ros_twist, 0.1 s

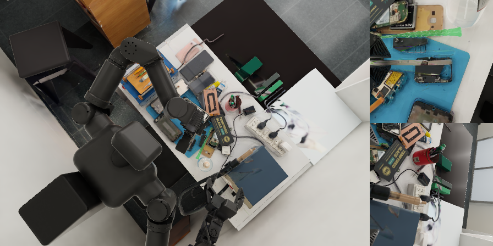R 263 -323 273, 76 25 -60, 30 -95 -2, 103. L 304 -90 79, 5 -12 -99, -36 92 -13, 10. Camera 190 -130 1224, 8 10 -99, 77 -64 0

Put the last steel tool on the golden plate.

right_twist: {linear: {x: 0.000, y: 0.000, z: 0.000}, angular: {x: 0.00, y: 0.00, z: 0.00}}
right_gripper: {position: 0.103}
left_twist: {linear: {x: -0.007, y: 0.195, z: 0.138}, angular: {x: 0.10, y: 0.09, z: -0.18}}
left_gripper: {position: 0.000}
